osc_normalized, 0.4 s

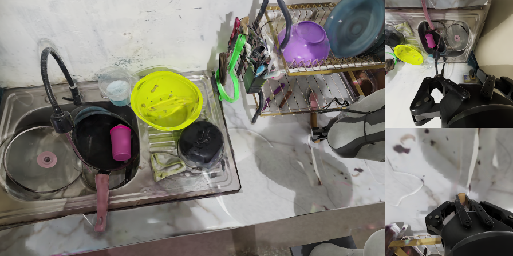R 399 -503 21, 14 1 -99, 14 99 3, 21. L 350 434 400, 49 -3 -87, 1 100 -3, 87. Camera 127 58 794, 43 -14 -89, -17 -98 7

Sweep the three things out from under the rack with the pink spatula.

[0.062, -0.020, 0.011, -0.001, -0.008, -0.002, 1.00, 0.000, 0.000, 0.000, 0.000, 0.000, 0.000, -1.00]
